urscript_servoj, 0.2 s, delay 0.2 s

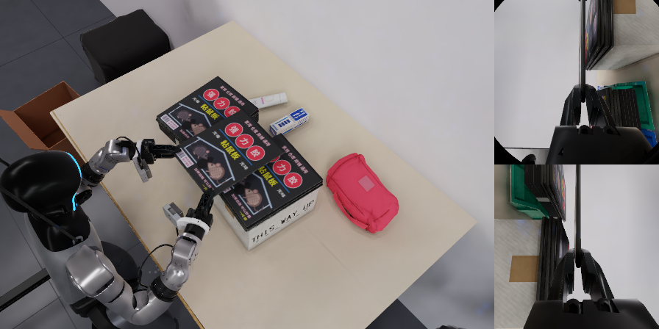R joints -22 -22 -14 -26 -44 -24 44, 328 -88 198, 79 61 -1, 1 0 100, 7. L joints -24 20 5 -32 51 -15 -41, 324 72 198, 82 -57 -1, 0 1 -100, 7. Camera 90 -581 1151, 32 45 -84, 82 -58 0
servoj([-0.3834, -0.3866, -0.2389, -0.4530, -0.7668, -0.4274, 0.7615]) # right
rq_move(233) # right
servoj([-0.4109, 0.3437, 0.0867, -0.5629, 0.8902, -0.2632, -0.7069]) # left
rq_move(233) # left

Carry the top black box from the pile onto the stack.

servoj([-0.4737, -0.2268, -0.0320, -0.4776, -0.9828, -0.3184, 0.7750]) # right
rq_move(255) # right
servoj([-0.3440, 0.5071, 0.2831, -0.4406, 0.6827, -0.3935, -0.6429]) # left
rq_move(255) # left
